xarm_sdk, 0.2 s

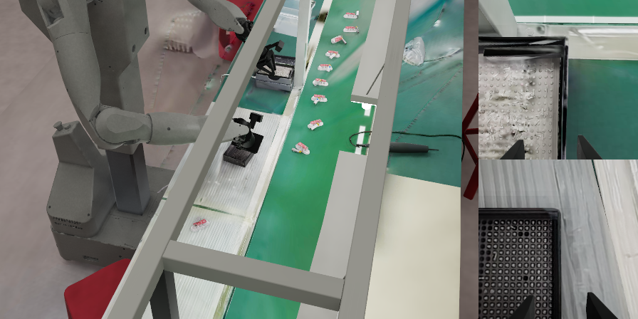R 574 -96 48, 11 56 -82, 98 -20 -1, 32. L 555 335 88, 57 0 -82, -1 -100 -1, 32. Base. Head 0 58. Camera 925 -1665 1517, -18 70 -69, 97 25 0
right.set_servo_cartesian([574.1, -95.7, 48.1, -179.5, -34.8, 78.0])
right.set_gripper_position(300)
left.set_servo_cartesian([555.5, 334.9, 88.1, -179.5, -34.9, -0.8])
left.set_gripper_position(301)
base.move(0.0, 0.0, 0.0)
head.move(0.0, 57.9)

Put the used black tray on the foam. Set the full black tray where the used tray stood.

right.set_gripper_position(298)
left.set_servo_cartesian([554.8, 332.3, 81.3, -179.6, -34.9, -0.8])
left.set_gripper_position(292)
base.move(-0.1, -0.1, 0.0)
